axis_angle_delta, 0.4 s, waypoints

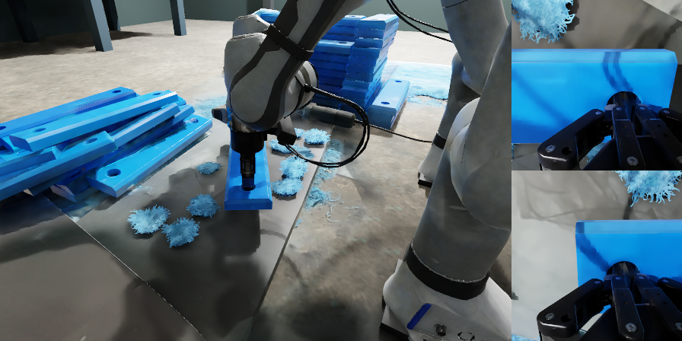R 637 -86 83, 0 0 -100, -55 83 0, 8. L 417 244 82, 0 0 -100, -55 83 0, 8. Camera 94 724 501, 45 -72 -54, -85 -53 0

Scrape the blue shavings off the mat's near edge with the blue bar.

right position: 4.2 4.5 1.6; rotation: 0.19 -0.40 -0.90 6.3; gripper: 2.2
left position: 7.7 6.6 1.7; rotation: 0.19 -0.38 -0.91 6.5; gripper: 2.2
